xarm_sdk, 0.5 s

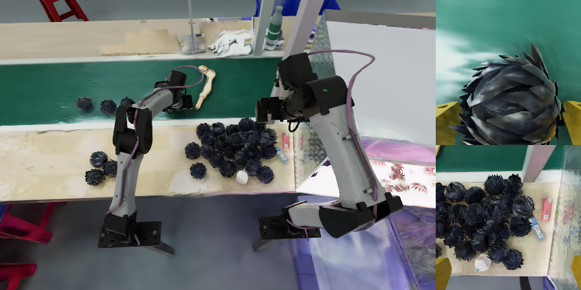R 273 -220 320, 49 1 -87, 0 -100 -1, 94. L 560 134 21, 48 6 -87, 13 -99 1, 83. Camera -129 -18 865, 49 -2 -87, -5 -100 0
right.set_servo_cartesian([273.1, -220.2, 319.9, -179.5, -29.0, -0.1])
right.set_gripper_position(850)
left.set_servo_cartesian([560.5, 134.4, 21.0, 179.4, -29.1, 7.9])
left.set_gripper_position(752)

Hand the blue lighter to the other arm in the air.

right.set_servo_cartesian([273.0, -220.3, 320.0, -179.6, -29.0, 0.0])
left.set_servo_cartesian([565.8, 142.1, 22.1, 180.5, -30.6, 9.4])
left.set_gripper_position(755)
